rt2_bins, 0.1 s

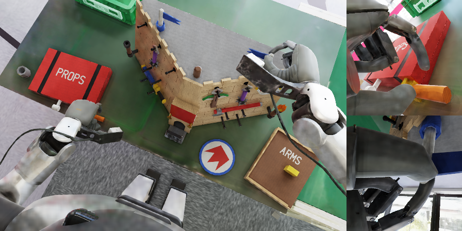R 556 -148 367, 18 48 -86, 98 -16 12, 10, tips 96 107 119, 78 138 116, 44 105 59, 26 112 67, 5 111 69. L 291 303 51, 0 18 -98, -100 -3 0, 27, tips 47 -103 136, 37 -155 131, 12 -108 69, -7 -113 76, -29 -111 74. Camera 183 -33 974, 22 9 -97, 36 -93 0

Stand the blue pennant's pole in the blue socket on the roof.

0 128 128 128 128 128 128 255 128 128 128 128 128 128 128 128 128 128 128 128 128 128 128 128 128 128 128 128 128 170 128 129 128 128 128 128 128 128 128 128 128 128 128 128 128
